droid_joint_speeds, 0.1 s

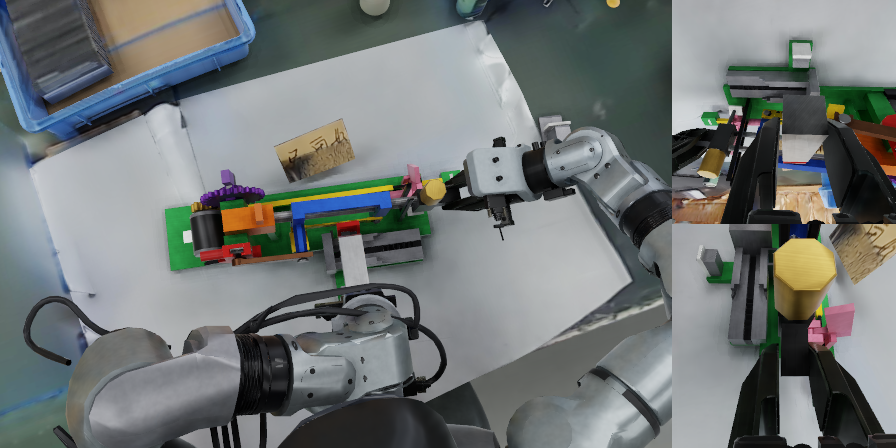R joints -72 -81 91 19 63 -25 61, 272 -177 86, 12 76 -64, 99 -16 -1, 16. L joints -141 31 -99 -35 -16 16 -62, 179 -31 152, 28 -4 -96, 17 99 0, 26. Camera 155 4 824, 17 -5 -98, -30 -95 0

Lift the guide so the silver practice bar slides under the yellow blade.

[-0.31, -0.25, 0.00, -0.35, -0.12, 0.41, -0.01, 1.00, 0.08, -0.23, -0.17, -0.19, 0.16, 0.40, 0.21, 1.00]
